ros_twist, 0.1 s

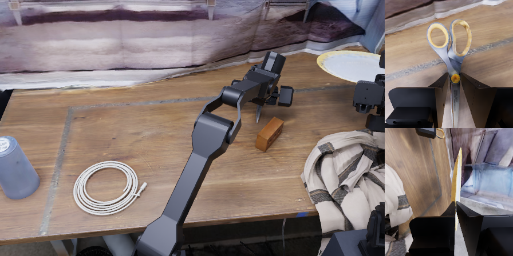R 320 -328 235, 87 -21 -44, 43 -10 90, 1. L 545 -119 42, 68 -23 -70, -32 -95 0, 18. Camera -317 214 768, 71 -9 -70, -12 -99 0

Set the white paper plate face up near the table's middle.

right_twist: {linear: {x: 0.000, y: 0.000, z: 0.000}, angular: {x: 0.00, y: 0.00, z: 0.00}}
right_gripper: {position: 0.000}
left_twist: {linear: {x: 0.003, y: 0.000, z: -0.028}, angular: {x: 0.00, y: 0.00, z: 0.00}}
left_gripper: {position: 0.000}
